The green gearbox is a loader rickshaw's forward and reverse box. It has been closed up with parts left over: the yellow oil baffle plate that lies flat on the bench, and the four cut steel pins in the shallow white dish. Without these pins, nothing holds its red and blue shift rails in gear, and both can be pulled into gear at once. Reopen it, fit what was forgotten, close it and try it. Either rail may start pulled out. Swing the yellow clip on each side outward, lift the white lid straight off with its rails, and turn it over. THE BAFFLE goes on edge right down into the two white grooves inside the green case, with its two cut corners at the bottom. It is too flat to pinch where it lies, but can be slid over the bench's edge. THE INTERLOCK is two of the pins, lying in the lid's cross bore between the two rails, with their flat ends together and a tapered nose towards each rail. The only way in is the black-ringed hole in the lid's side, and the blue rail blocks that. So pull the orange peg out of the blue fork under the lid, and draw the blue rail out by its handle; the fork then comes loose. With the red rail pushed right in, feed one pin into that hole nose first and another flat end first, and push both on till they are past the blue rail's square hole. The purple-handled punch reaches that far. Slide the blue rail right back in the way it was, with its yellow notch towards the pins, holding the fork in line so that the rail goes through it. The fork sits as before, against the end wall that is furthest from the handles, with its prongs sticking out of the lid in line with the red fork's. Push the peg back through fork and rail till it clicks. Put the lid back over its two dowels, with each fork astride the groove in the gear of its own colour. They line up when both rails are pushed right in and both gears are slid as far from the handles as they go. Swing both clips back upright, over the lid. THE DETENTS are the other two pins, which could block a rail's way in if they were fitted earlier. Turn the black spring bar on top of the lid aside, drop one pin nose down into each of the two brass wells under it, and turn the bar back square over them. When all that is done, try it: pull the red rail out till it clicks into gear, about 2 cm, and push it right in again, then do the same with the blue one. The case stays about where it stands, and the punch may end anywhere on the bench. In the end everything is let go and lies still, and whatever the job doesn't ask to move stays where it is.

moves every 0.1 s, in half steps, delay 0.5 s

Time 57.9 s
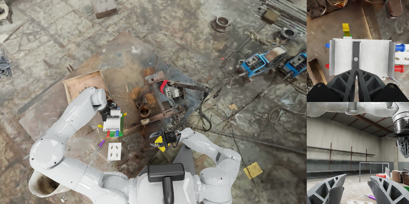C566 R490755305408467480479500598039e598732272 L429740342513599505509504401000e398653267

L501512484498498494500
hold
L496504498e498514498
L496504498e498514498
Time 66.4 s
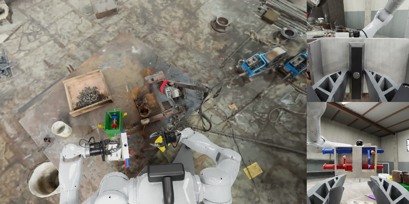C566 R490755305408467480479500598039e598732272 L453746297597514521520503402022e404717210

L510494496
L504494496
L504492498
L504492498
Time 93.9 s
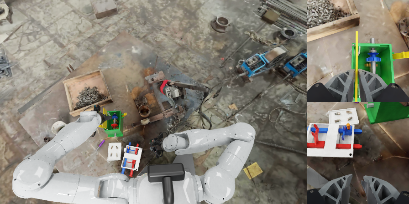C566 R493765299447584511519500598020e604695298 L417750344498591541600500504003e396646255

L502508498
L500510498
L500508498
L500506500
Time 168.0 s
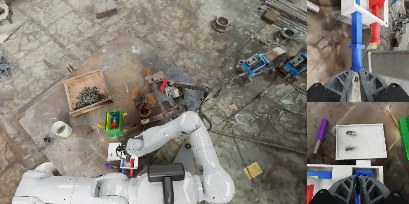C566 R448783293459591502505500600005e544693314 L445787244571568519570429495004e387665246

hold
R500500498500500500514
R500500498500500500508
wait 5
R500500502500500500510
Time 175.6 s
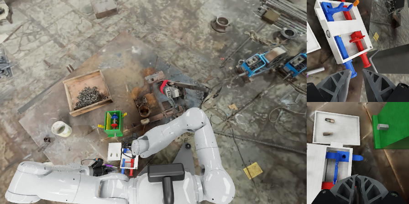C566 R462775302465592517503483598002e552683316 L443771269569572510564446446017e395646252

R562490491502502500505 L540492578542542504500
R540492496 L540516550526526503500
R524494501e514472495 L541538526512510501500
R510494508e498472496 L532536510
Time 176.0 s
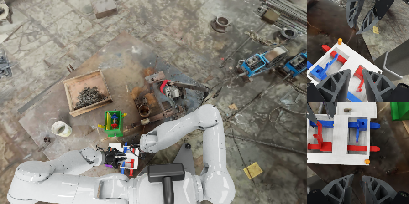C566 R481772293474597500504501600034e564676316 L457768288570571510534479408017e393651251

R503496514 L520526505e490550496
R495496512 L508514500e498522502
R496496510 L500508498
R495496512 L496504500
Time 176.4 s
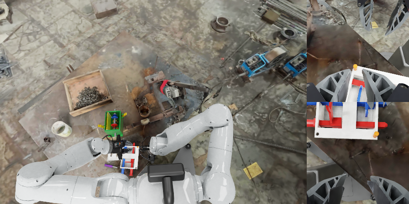C566 R491771290474597499505502600039e571671315 L466771299570571511514500401017e389662251

R495496512 L496504500
R495496512 L496504498
R495496512 L496504498
R495496512 L498504500
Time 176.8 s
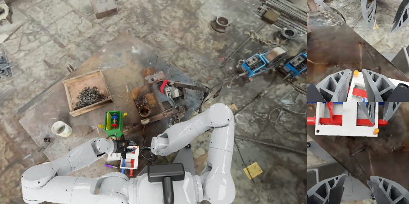C566 R492771290475597500505502600039e571669314 L469773300571570511514501401017e387671250

R496498510 L498502500
R496498506 L496502498
R498498504 L496502498
hold
hold
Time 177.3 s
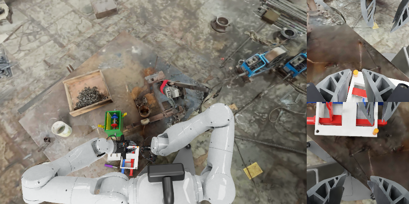C566 R492771290474597500505501600039e571669314 L469774300571570511515501401017e387671249

hold
hold
L504514502
L510526502
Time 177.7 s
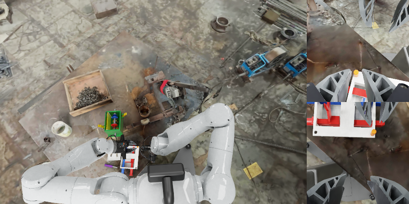C566 R491770291474597501505500600039e571669314 L468774300570570511515500401017e387672250

L514532501
L512534501
L506528496
L502522494
L500512498
L500504498
L500500500500498500483
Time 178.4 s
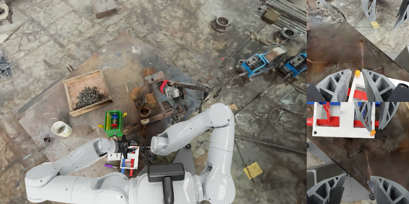C566 R491770291474597501505500600039e571669314 L470778301570570511515501401017e387676251

L500500500500498500483
L500500500500498500491
L500500500500500500491
L502500500500500500491
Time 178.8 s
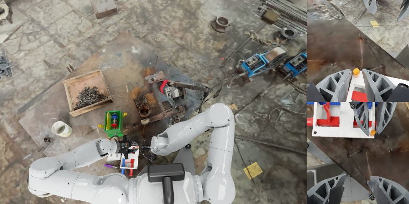C566 R491770291474597501505500600039e571669314 L471782300570570511515500401017e388675257

hold
hold
hold
hold
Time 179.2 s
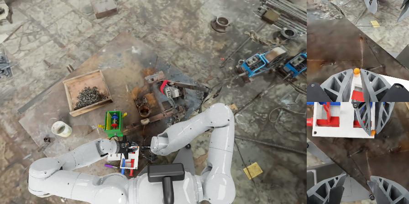C566 R491770291474597501505500600039e571669314 L471782301570571511515500401009e388675256

L500492498
L500484498
L502478498
L504476498
L504468498
L504462500
L492458504
L476458503
L434480497
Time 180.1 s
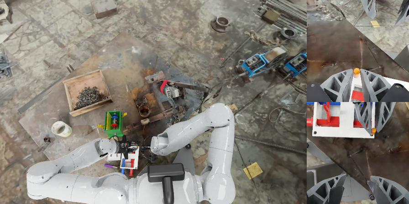C566 R491770291474597501505500600039e571669314 L470779300570571511515500401009e387676252

L412496492
L410510494
L424512494
L454520496
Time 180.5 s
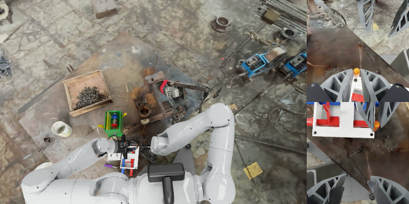C566 R491770291474597501505500600039e571669314 L469770300571570511516500401009e387671247

L474530499
L492528498
L498524498
L500514498
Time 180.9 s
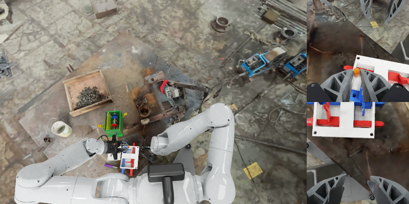C566 R491770291474597501505500600039e571669314 L453770299571570511515500401009e389660249

L500506498
hold
hold
hold
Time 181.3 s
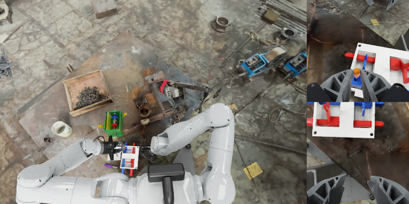C566 R491770291474597501505500600039e571669314 L450776299570571511515501401009e388663249

hold
hold
hold
L500500500500502500491
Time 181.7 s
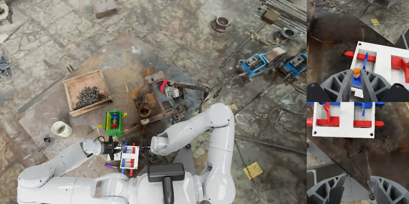C566 R491770291474597501505500600039e571669314 L450776299570571511515500401009e388665248

L500502500
hold
L500502502
L500506502
L500510500
L500508498
L500506500
L500508498
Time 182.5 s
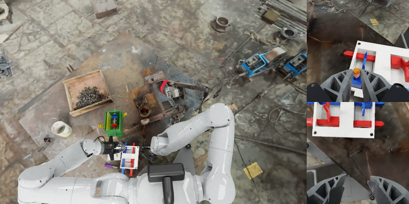C566 R491770291474597501505500600039e571669314 L450777299570571510514500401009e387666248

L502508498
L502508498
L502508498
L502508498
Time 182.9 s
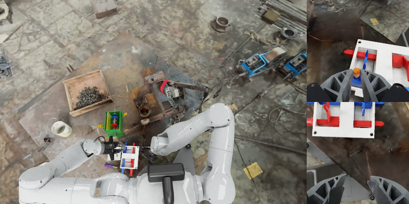C566 R491770291474597501505500600039e571669314 L449778299570571511515501401009e387668247

L502504498
L504504496
L504506496
L504508498
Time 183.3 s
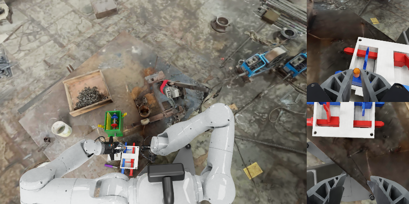C566 R491770291474597501505500600039e571669314 L449780299570571511515501401009e387670247

L502506498
L502506496
L502508496
L500500500
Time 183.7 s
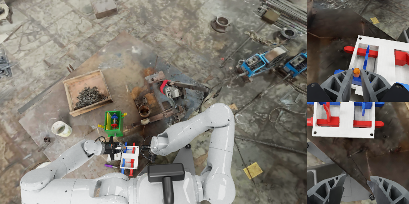C566 R491770291474597501505500600039e571669314 L449781299570571511515501401009e386672246

L500500500
hold
hold
hold
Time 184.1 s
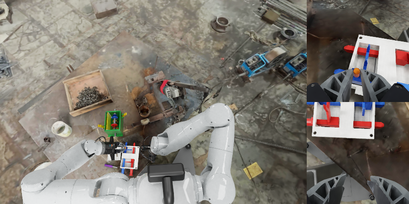C566 R491770291474597501505500600039e571669314 L450782300570570511514501401009e386674245

hold
Re514526501
Re526554499
R498502494e532568498
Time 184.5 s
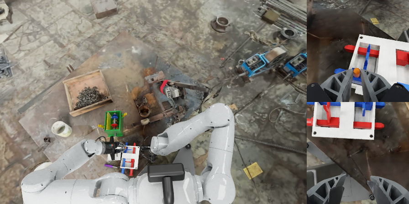C566 R491770291474597501505500600039e572671314 L450782300570570511514501401009e386674245

R496502494e528570493
R496502494e526566491
R498502494
R498502494
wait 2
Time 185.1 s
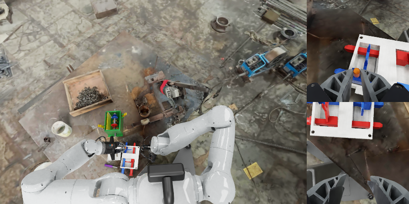C566 R491770292475597502505499600039e576678314 L450782300570570511514501401009e386674245

hold
L500500498502500500514
L500500498502500500510
L500500498500502500506
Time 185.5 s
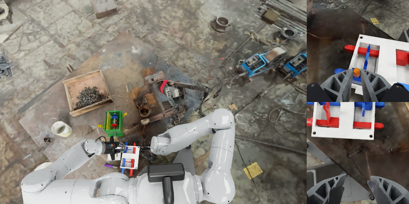C566 R491770291474597501505500600039e579685313 L450782300570570511514501401009e386674245

hold
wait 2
L496480498
L490458498
Re486462505 L478426509502498490521
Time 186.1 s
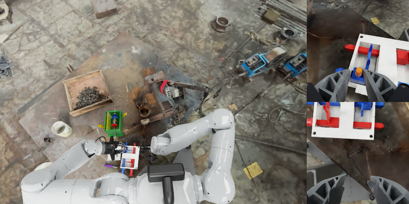C566 R491770291474597501505500600039e579685313 L450782300570571511514501401018e386673245

Re480450507 L467404518505494478521
R488498501 L452400532507490470511
R468498496 L450402542508488462500
R432496491e415474514 L454420540508490466500
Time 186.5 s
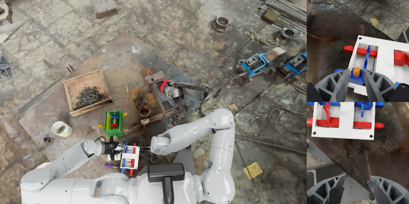C566 R491770291474597501505500600039e578684313 L449779299570570511514501401018e387670247

R409496486e389472511 L460436534509492472500
R400494487 L475456525507494480500
R395494485 L483472517504494490500e493520476
R405504485 L494484510502496496500e493516476
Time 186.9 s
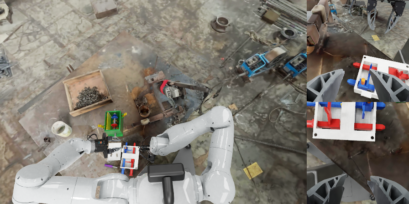C566 R488770291474597501505500600039e570678315 L443756304585550517520500402039e390658249

R419512486e413496484 L498492508
R448530492e437500487 L498496504
R472544501
R490542502 L498498504
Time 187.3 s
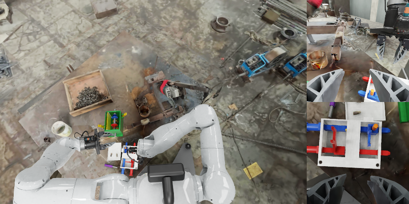C566 R468769287474597501506500600039e552676316 L437747308590537522524500403039e389660246

R496528498 L500498504e497512488
R498514500 L500498504e497512488
R498506500 L500496504
L500496502
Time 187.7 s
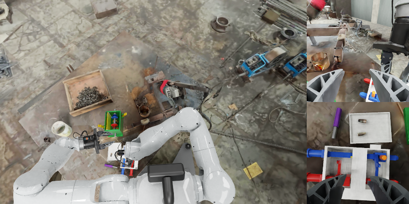C566 R457774286474596502505500600039e539678314 L437746309590536523525500403039e388662243

hold
L500496502
L500496502
L500496504
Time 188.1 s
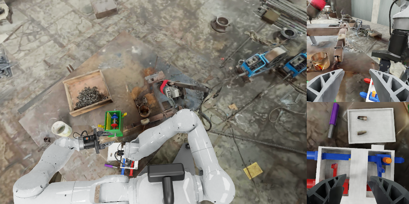C566 R456778286474597501505500600039e537681313 L437746309590536523525500403039e388663242

L500498502
hold
R498512500
R494526500500502500500
R494536498
R494538498500504500500
R496532498
R496526498
R498514498
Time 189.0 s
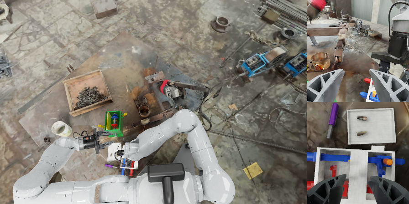C566 R455781286474597502506500600039e536682313 L437746309590536523525500403039e388663242

R500504498e502514500
R500500500500502500461e504510500
R500500500498502500461
R500500496498500500469
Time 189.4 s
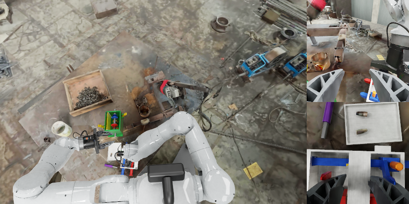C566 R454786286474596502508500600039e534686312 L437746309590536523525500403039e388663242

R500500496498500500469
R500498498500500500469
R500498498
R500500496
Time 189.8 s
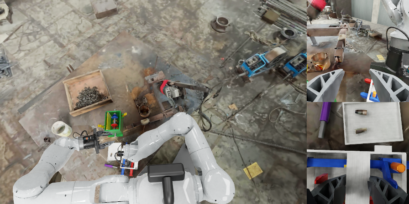C566 R454788286474597503508499600032e534688312 L437746309590536523525500403039e388663242

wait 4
R500484498
R500468500
R496436506
R493414512
R503406518502498532490
R515404527501496558490 Le496512490
R539424532499496566490 Le496512490
